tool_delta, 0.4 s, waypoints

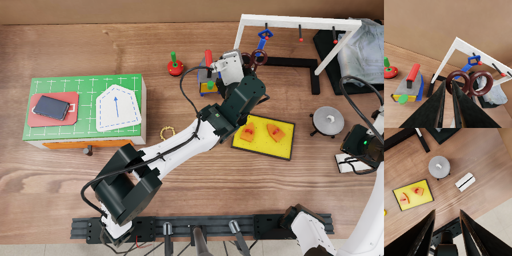R 406 663 174, 19 94 28, 85 -1 -53, 42. L 129 658 404, 16 28 95, 89 -45 -2, 12. Camera 903, 0 95 32, 100 0 0

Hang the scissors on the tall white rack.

R500500500500500500501 L462594516493542480488
